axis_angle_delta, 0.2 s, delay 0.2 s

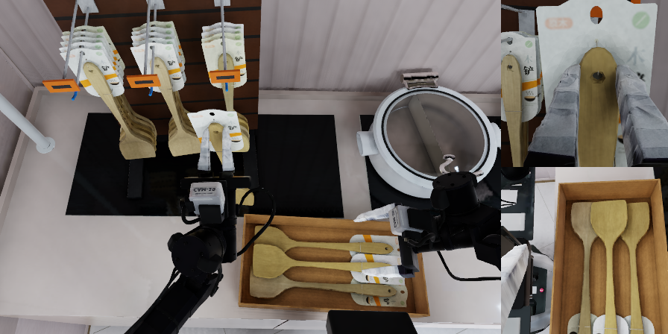R 245 -49 336, -2 83 -56, 100 -3 -9, 100. L 366 226 517, 90 5 43, 3 -100 6, 24. Camera 72 161 1042, 42 2 -91, 3 -100 0

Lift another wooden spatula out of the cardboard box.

right position: -0.3 -2.5 -0.8; rotation: -0.70 -0.69 0.21 12.1; gripper: 10.1
left position: 5.4 -1.8 -2.5; rotation: 0.50 0.31 0.81 7.1; gripper: 0.0
